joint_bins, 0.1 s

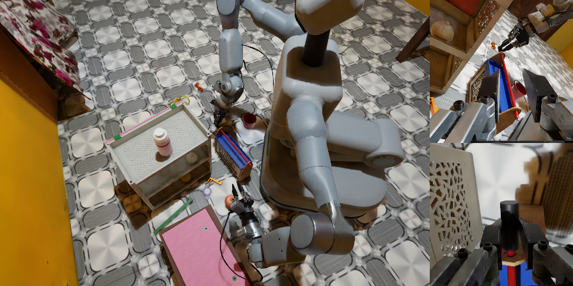R joints 41 75 -123 117 -145 30 2, 338 -73 214, 21 16 -96, -68 -68 -26, 18. L joints 4 9 102 -92 -100 -33 76, 186 326 361, 44 -89 -16, -64 -43 63, 23. Camera 208 707 1366, 9 -49 -87, -98 -18 0

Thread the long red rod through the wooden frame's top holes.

128 128 128 128 128 128 128 0 128 128 128 128 128 128 128 61
